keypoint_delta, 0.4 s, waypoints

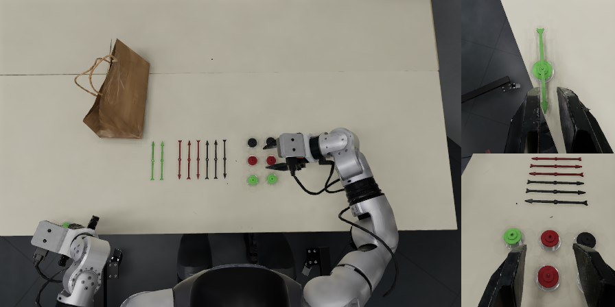R 86 804 136, -81 58 -8, -10 1 100, 37. L -353 805 -30, -59 78 21, 34 0 94, 12. Camera 860, 0 98 18, 100 0 0

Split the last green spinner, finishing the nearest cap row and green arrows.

R500500500499499495498500504 L488531500512506509503505482
